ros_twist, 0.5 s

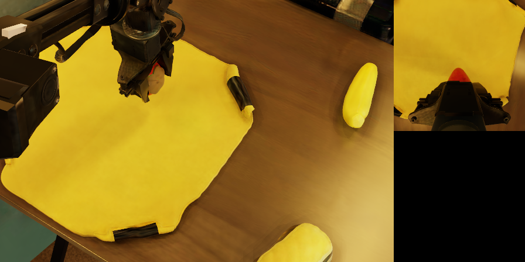R 331 82 63, -1 0 -100, 100 1 -1, 39. Camera 30 -177 613, 43 27 -86, 54 -84 0

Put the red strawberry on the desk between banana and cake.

twist: {linear: {x: -0.001, y: -0.021, z: 0.003}, angular: {x: 0.00, y: 0.00, z: 0.01}}
gripper: {position: 0.026}
